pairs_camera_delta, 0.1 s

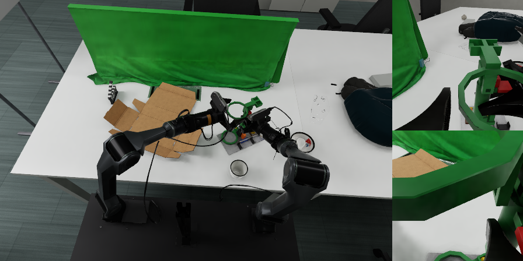R 225 -62 960, -46 -50 74, 88 -40 27, 24. L 159 -82 870, 86 -25 44, 44 79 -42, 99. Camera 934, 2 -52 -85

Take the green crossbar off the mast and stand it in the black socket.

R: position x=+0 y=+0 z=+0 rotation rx=+0.0 ry=+0.0 rz=+0.1 grip=-24 | L: position x=+2 y=+0 z=+2 rotation rx=+0.1 ry=+0.3 rz=+0.0 grip=+1
